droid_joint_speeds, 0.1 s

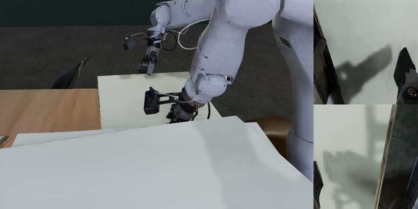R joints -14 -23 14 -40 14 -42 70, 446 -564 50, 28 39 -88, 22 -91 -34, 85. L joints 153 88 -134 -103 -94 14 20, 395 -80 50, 39 -44 -81, -9 -89 44, 62. Camera 499 988 579, -6 -92 -39, -100 6 0

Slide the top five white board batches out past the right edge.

[0.00, 0.00, 0.00, 0.00, 0.00, 0.00, 0.00, 0.29, 0.01, 0.04, -0.01, 0.02, -0.03, 0.00, 0.01, 0.51]
